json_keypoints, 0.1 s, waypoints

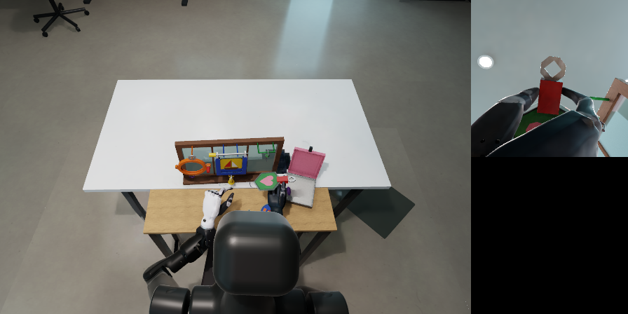R 466 -147 236, 26 0 97, 95 -17 -25, 28, tips 2 90 168, 1 138 182, -12 97 120, -32 101 120, -51 103 118. L 426 58 197, 66 -75 -7, 38 26 89, 19, tips -13 112 155, -13 157 161, 5 116 106, 20 117 104, 41 119 104. Camera -81 41 1200, 56 1 -83, 3 -100 1
{"right": {"points": [434.9, -146.2, 119.6, 443.1, -142.6, 241.6, 488.5, -150.8, 229.4], "thumb": [1.6, 89.5, 167.9], "index": [1.1, 138.2, 181.6], "middle": [-12.0, 96.7, 120.1], "ring": [-32.1, 100.8, 119.7], "little": [-50.6, 103.1, 118.4]}, "left": {"points": [346.4, 147.8, 205.3, 433.4, 63.3, 214.6, 418.5, 53.3, 179.8], "thumb": [-13.1, 111.9, 154.7], "index": [-13.4, 156.8, 160.7], "middle": [4.8, 115.9, 106.4], "ring": [20.2, 116.6, 103.6], "little": [41.1, 119.2, 104.4]}}

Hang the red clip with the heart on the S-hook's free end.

{"right": {"points": [434.1, -158.1, 124.2, 461.8, -146.2, 240.7, 480.2, -151.6, 235.2], "thumb": [1.6, 89.3, 168.0]}, "left": {"points": [351.1, 197.4, 186.5, 437.5, 111.4, 197.7, 415.5, 97.4, 157.6], "thumb": [-13.0, 112.2, 154.6], "index": [-13.4, 157.8, 160.8], "middle": [4.7, 115.9, 106.2]}}
